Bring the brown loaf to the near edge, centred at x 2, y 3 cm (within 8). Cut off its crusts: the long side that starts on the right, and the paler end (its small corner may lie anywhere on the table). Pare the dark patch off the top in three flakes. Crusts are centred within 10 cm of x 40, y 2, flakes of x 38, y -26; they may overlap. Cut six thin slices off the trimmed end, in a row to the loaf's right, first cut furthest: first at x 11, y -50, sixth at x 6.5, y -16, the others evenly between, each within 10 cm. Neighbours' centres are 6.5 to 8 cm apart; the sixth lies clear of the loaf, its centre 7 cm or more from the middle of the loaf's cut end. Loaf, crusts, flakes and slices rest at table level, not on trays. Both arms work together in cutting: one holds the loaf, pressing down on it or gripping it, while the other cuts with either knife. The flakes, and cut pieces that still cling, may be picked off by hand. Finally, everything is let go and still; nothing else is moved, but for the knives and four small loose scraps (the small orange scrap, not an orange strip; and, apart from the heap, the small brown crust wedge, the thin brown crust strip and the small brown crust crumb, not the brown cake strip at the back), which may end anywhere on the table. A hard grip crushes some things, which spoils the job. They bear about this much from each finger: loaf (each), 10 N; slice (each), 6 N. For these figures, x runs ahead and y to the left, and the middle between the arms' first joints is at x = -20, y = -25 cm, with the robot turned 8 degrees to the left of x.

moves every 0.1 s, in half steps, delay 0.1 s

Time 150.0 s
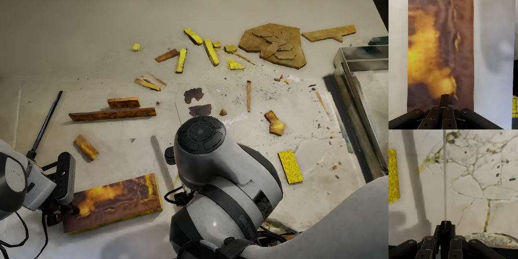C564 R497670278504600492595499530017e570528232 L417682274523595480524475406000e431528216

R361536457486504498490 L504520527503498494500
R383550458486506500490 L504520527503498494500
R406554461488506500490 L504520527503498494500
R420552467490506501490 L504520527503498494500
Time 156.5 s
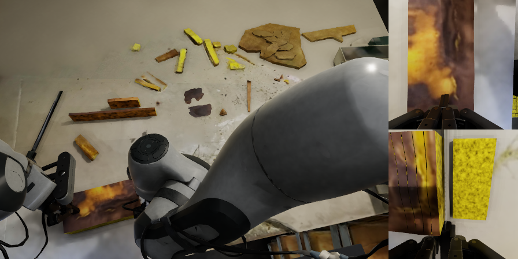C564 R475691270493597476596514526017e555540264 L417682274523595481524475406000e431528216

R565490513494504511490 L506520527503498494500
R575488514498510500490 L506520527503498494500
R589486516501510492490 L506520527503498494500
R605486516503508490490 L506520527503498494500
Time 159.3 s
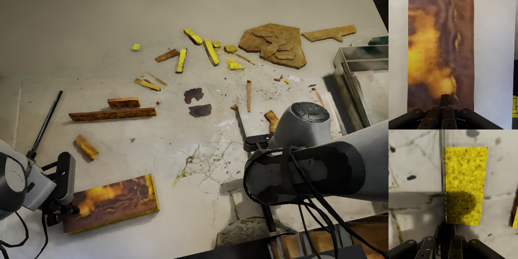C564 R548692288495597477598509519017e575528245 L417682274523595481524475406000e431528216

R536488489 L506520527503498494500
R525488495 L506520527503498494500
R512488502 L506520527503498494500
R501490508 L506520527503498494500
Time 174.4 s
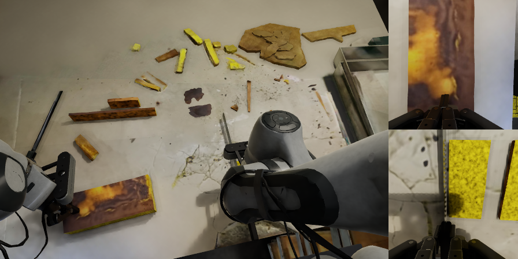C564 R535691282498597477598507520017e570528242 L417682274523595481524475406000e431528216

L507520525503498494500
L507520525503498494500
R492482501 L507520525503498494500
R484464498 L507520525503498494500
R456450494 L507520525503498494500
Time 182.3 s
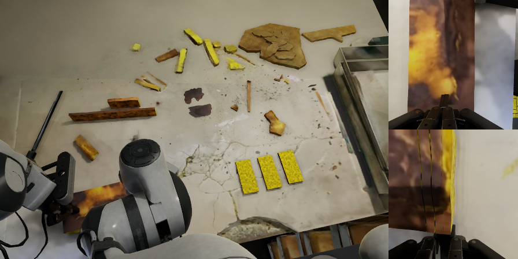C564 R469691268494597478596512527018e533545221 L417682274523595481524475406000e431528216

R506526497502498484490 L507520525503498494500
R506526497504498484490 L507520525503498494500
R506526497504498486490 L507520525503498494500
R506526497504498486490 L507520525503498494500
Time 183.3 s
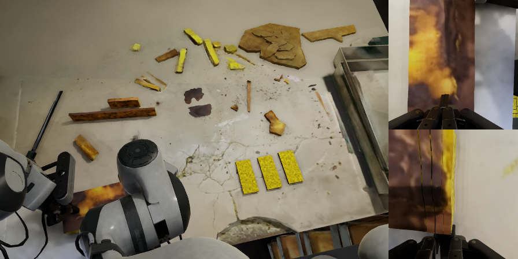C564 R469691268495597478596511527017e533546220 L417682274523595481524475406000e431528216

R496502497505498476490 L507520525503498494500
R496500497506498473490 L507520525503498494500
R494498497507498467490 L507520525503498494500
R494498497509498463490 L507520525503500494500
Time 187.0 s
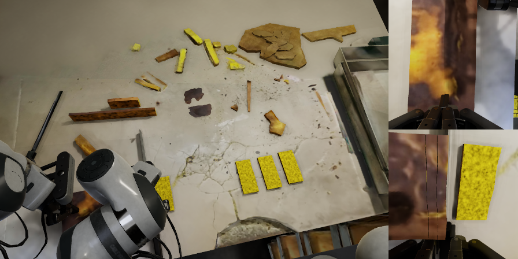C564 R469692268510598484596495528017e528551214 L416682275523595481524476406000e431528216

R515484496484500544490 L509520523501498494500
R517484496482500544490 L509520523501498494500
R519482496482500544490 L509520523501498494500
R523482497486500532490 L509520523501498494500
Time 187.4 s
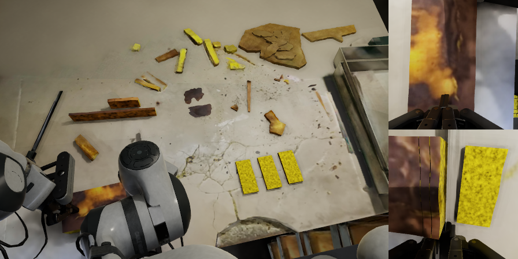C564 R469692269492597479595514529017e533546218 L416682275523595481524476406000e431528216

R527484498489500523490 L509520523501498494500
R529486498490502511490 L509520523501498494500
R529490494494500503490 L509520523501498494500
R531492492495500495490e516488504 L509520523501498494500
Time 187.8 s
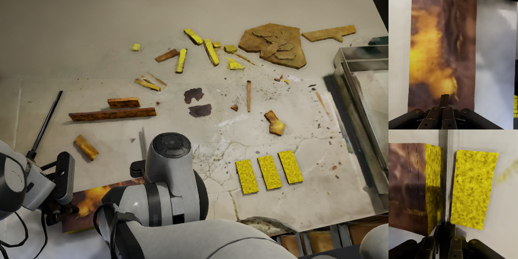C564 R472690271481595476593525527017e536542224 L416682275523595481524476406000e431528216

R535494493495498489490 L509520523501498494500
R533494492495498489490 L509520523501498494500
R530494490495500489490 L509520523501498494500
R526496487493500491490 L509520523501498494500
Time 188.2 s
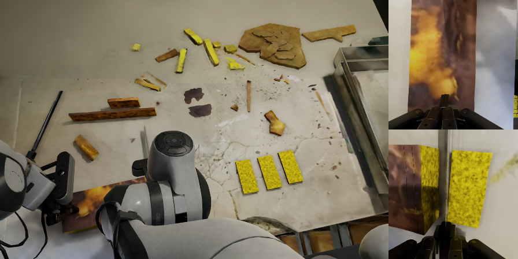C564 R473690271482596476593524528017e537542223 L416682275523595481524476406000e431528216

R526498487493500491490 L509520523501498494500
R526498487493500491490 L509520523501498494500
R526498489495500491490 L509520523501498494500
R521498491495500493490 L509520523501498494500
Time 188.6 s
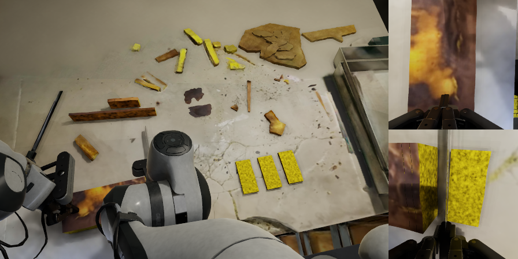C564 R474690271484596476593523528017e537542223 L416682275523595481524476406000e431528216

R515498490 L509520523501498494500
R507496493 L509520523501498494500
R503496494 L509520523501498494500
R499494496 L509520523501498494500
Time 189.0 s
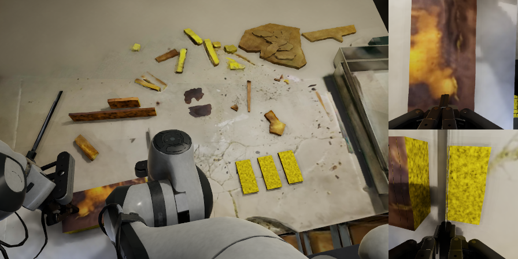C564 R476690270487596474594520527017e537542223 L416682275523595481524476406000e431528216

R498496498 L509520523501498494500
R498496500 L509520523501498494500
L509520523501498494500
L509520523501498494500
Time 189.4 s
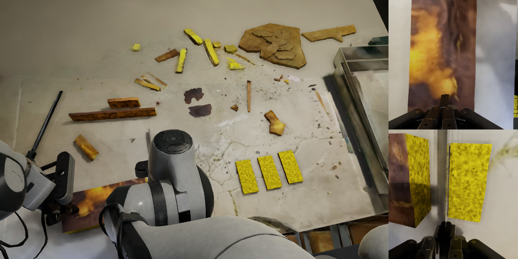C564 R476689270486595474594521527017e538541224 L416682275523595481524476406000e431528216

L509520523501498494500
L509520523501498494500
L509520523501498494500
R507504505501502494490 L509520523501498494500
R515506508502502486490 L509520523501498494500
R527506512502506486490 L509520523501498494500
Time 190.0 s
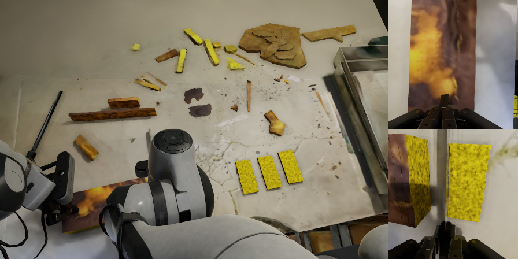C564 R478689270488596474595519527017e538541224 L416682275523595481524476406000e431528216

R534504517503508490490 L509520523501498494500
R542504518503510492490 L509520523501498494500
R548504517503510492490 L509520523501498494500
R554502515503508494490 L509520523501498494500
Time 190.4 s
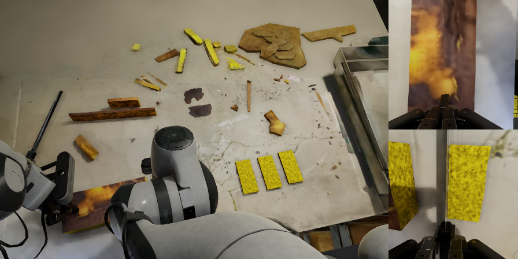C564 R483690273492596475596514523017e539540224 L416682275523595481524476406000e431528216

R559500514503504496490 L509520523501498494500
R563500513 L509520523501498494500
R563498513 L509520523501498494500
R563498511502500500490e531480508 L509520523501498494500
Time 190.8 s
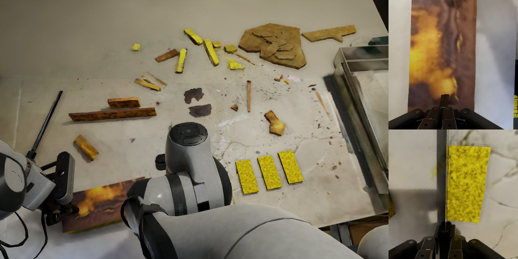C564 R492690275495597475597511520017e541539225 L416682275523595481524476406000e431528216

R563496511e531482508 L509520523501498494500
R563498513 L509520523501498494500
R563500515504496501490 L509520523501498494500
R563500515504494501490 L509520523501498494500
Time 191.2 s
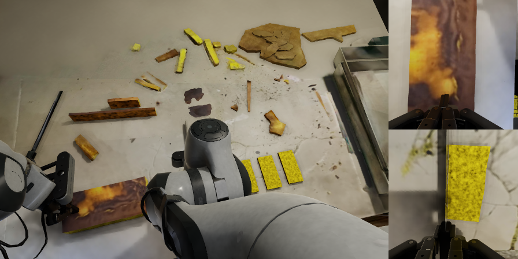C564 R502690276496597474598509519017e545537226 L416682275523595481524476406000e431528216

R561498514504494503490 L509520523501498494500
R556498516506494503490 L509520523501498494500
R552498515506496503490 L509520523501498494500
R541500512506496503490 L509520523501498494500
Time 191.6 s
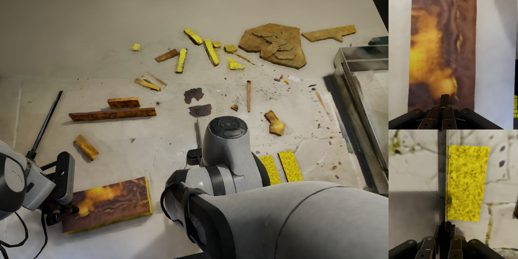C564 R512690278498597475598507519017e549534228 L416682275523595481524476406000e431528216

R533502513506496501490 L509520523501498494500
R517502510506494501490e503500496 L509520523501498494500
R506502513506494501490 L509520523501498494500
R500502514506494503490 L509520523501498494500
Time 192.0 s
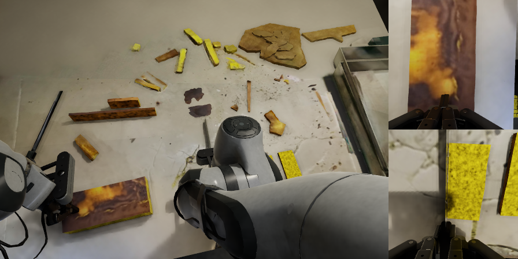C564 R517690277498597475598507519017e553533230 L416682275523595481524476406000e431528216

R498502516506494503490 L509520523501498494500
R500502516506496503490 L509520523501498494500
R500502516506496503490 L509520523501498494500
R500502516506498501490 L509520523501498494500
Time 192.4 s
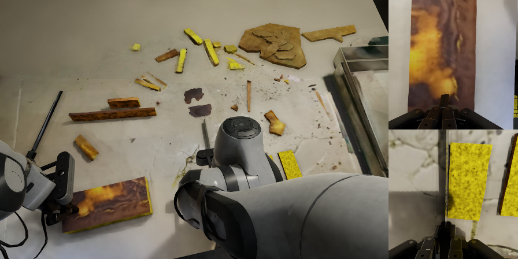C564 R517690278498597475598507520017e553533230 L416682275523595481524476406000e431528216

R500502512 L509520523501498494500
R499502510 L509520523501498494500
R499502506 L509520523501498494500
R501502506 L509520523501498494500
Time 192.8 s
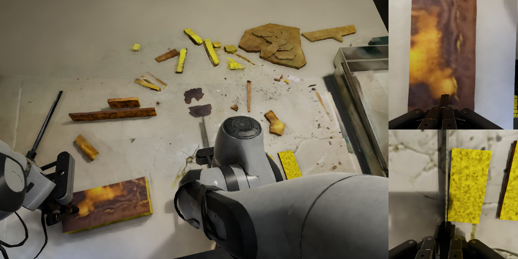C564 R517690279497597476597508521017e553533230 L416682275523595481524476406000e431528216

R501502504 L509520523501498494500
R501502504 L509520523501498494500
R503502505 L509520523501498494500
L509520523501498494500
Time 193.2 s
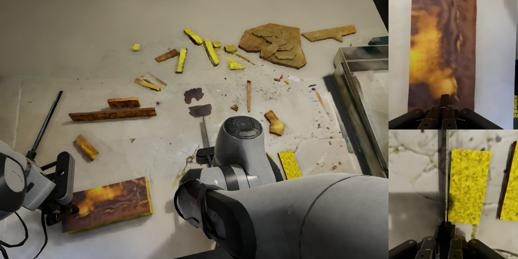C564 R517690279497597477598508521017e552533230 L416682275523595481524476406000e431528216

L509520523501498494500
L509520523501498494500
R496500497 L509520523501498494500
R494498497 L509520523501498494500
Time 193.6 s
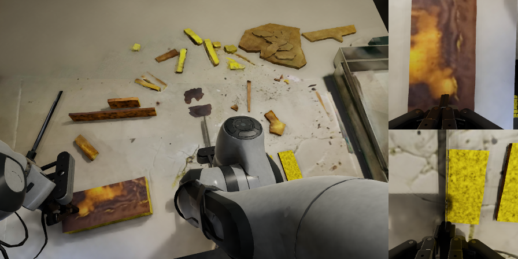C564 R518690280498597478598507521017e552533229 L416682275523595481524476406000e431528216

R494498497 L509520523501498494500
R496498499 L509520523501498494500
L509520523501498494500
L509520523501498494500
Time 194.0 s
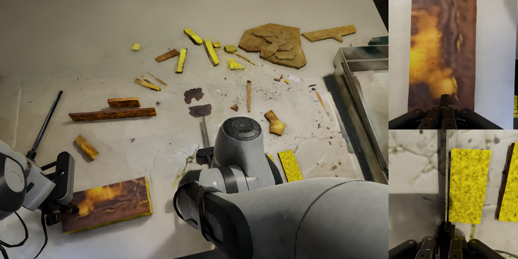C564 R517690279498597478597507521017e552533229 L416682275523595481524476406000e431528216

L509520523501498494500
L509520523501498494500
L509520523501498494500
R492478497 L509520523501498494500
R484456496 L509520523501498494500
R473430494501496494490 L509520523501498494500
R463416487501492490490 L509520523501498494500
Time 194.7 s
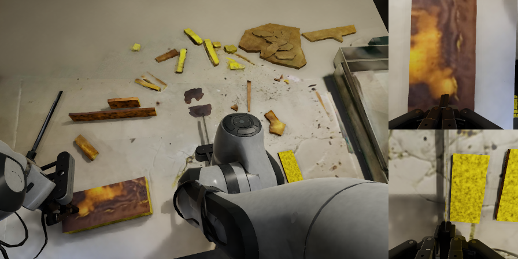C564 R516687281498598479597507521017e554532227 L416682275523595481524476406000e431528216

R468428484502490488490 L509520523501498494500
R485444492504490484490 L509520523501498494500
R510468503506494483490 L509520523501498494500
R525488507506498485490 L509520523501498494500
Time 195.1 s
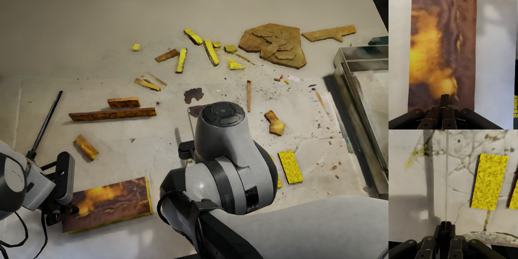C564 R507674278500598478596506527017e558532218 L416682275523595481524476406000e431528216

R531500506504500486490 L509520523501498494500
R532506504502502488490 L509520523501498494500
R530506502499502490490 L509520523501498494500
R528506500499502490490 L509520523501498494500
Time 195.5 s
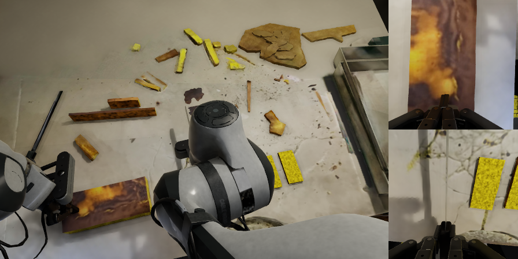C564 R508674279502598480596504527017e557533215 L416682275523595481524476406000e431528216

R524506499499502492490 L509520523501498494500
R518506500 L509520523501498494500
R512506500 L509520523501498494500
R506504499 L509520523501498494500
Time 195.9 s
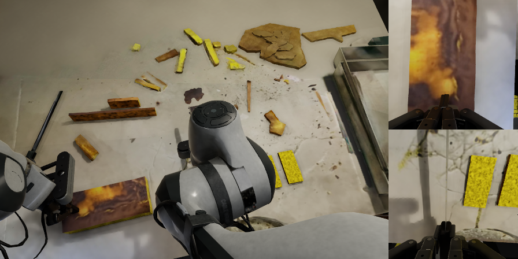C564 R511674279506598480596500526017e557532215 L416682275523595481524476406000e431528216

L509520523501498494500
L509520523501498494500
L509520523501498494500
L509520523501498494500
L509520523501498494500
L509520523501498494500
L509520523501498494500
L509520523501498494500
L509520523501498494500
L509520523501498494500
L509520523501498494500
L509520523501498494500
L509520523501498494500
L509520523501498494500
L509520523501498494500
R494498499e505498505 L509520523501498494500
R490492501501498504490e511494506 L509520523501498494500
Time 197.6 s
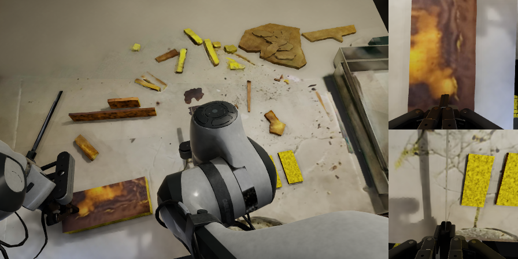C564 R511674279506598480596500526017e557532215 L416682275523595481524476406000e431528216

R479482503503498506490e523490507 L509520523501498494500
R469470502505498509490e537486511 L509520523501498494500
R460462499505498509490e548482517 L509520523501498494500
R452460494503498508490e555480526 L509520523501498494500
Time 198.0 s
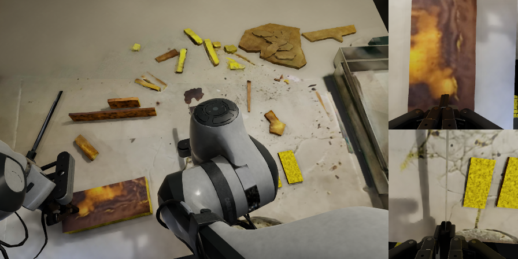C564 R509672280504598481596501528017e560531217 L416682275523595481524476406000e431528216

R451462489503498510490e556480536 L509520523501498494500
R451468487501498510490e554482546 L509520523501498494500
R456478486499500508490e549484553 L509520523501498494500
R460490484e538488560 L509520523501498494500
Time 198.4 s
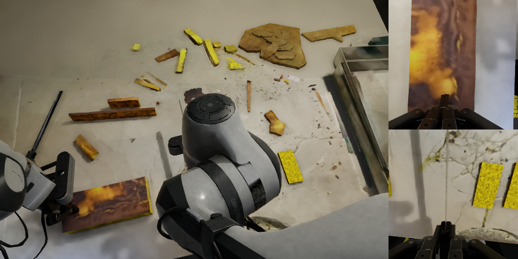C564 R504666280501599483595504530017e568529221 L416682275523595481524476406000e431528216

R466500485498500502490e526492562 L509520523501498494500
R470508486498500500490e516496563 L509520523501498494500
R475514489501500496490e506500557 L509520523501498494500
R479518491e497502550 L509520523501498494500
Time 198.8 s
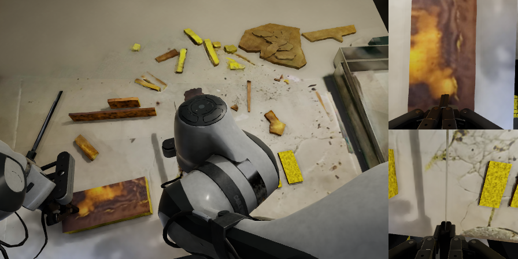C564 R501667278502598482595504530017e572527231 L416682275523595481524476406000e431528216

R483520494503502494490e493504539 L509520523501498494500
R487516494e490504531 L509520523501498494500
R486512496503500496490e491504521 L509520523501498494500
R486502498e494502511 L509520523501498494500
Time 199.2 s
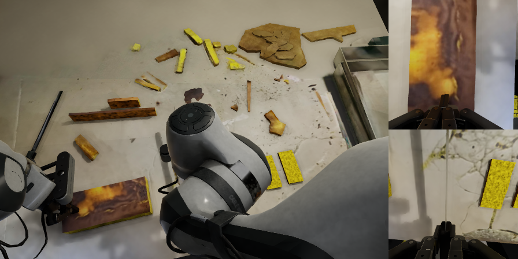C564 R501672277505598482595500530017e571528237 L416682275523595481524476406000e431528216

R486494498e498500502 L509520523501498494500
R486490500 L509520523501498494500
R486486500 L509520523501498494500
R486486500 L509520523501498494500
